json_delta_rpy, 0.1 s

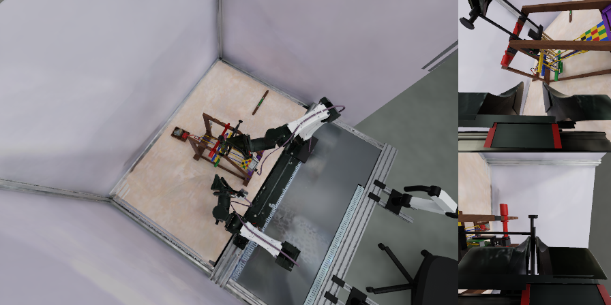R 292 33 386, 72 69 1, 0 -1 100, 11. L 255 169 239, 44 -89 -7, -50 -19 -84, 42. Camera 128 300 1298, 15 -24 -96, -84 -54 1

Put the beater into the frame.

{"right": {"position": {"x": 1.1, "y": 0.2, "z": -2.5}, "grip": 0.00}}
